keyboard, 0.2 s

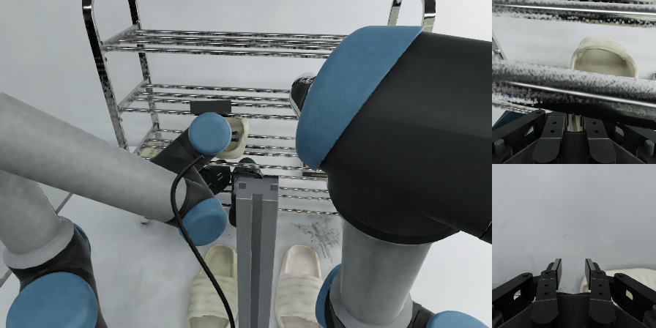R 417 509 551, -1 100 -1, -12 -1 -99, 30. L -87 437 755, -8 53 84, 100 0 9, 11. Camera 693, 0 57 82, 100 0 0

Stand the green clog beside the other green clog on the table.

L> a1 s11 x11
